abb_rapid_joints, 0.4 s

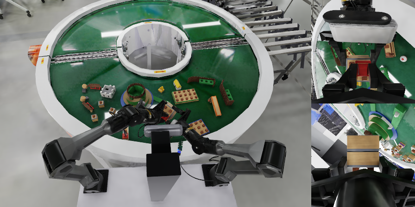R joints 56 72 -21 43 -40 -72, 254 -77 188, 85 49 -21, -48 54 -69, 63. L joints -56 83 -69 -7 38 -91, 214 -38 230, 33 -61 -72, -49 54 -69, 19. Camera -181 28 920, 57 -4 -82, -5 -100 1
T_ROB_R: MoveAbsJ [56.0,71.6,-20.8,43.3,-40.0,-72.2], vmax, fine, tool0;
T_ROB_R: g_MoveTo 63.3;
T_ROB_L: MoveAbsJ [-55.6,82.9,-69.4,-7.1,38.3,-91.0], vmax, fine, tool0;
T_ROB_L: g_MoveTo 19.3;

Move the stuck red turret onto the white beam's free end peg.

T_ROB_R: MoveAbsJ [56.3,71.3,-20.7,43.4,-39.8,-72.7], vmax, fine, tool0;
T_ROB_R: g_MoveTo 22.1;
T_ROB_L: MoveAbsJ [-53.5,79.8,-70.4,-5.5,47.0,-95.8], vmax, fine, tool0;
T_ROB_L: g_MoveTo 0.0;
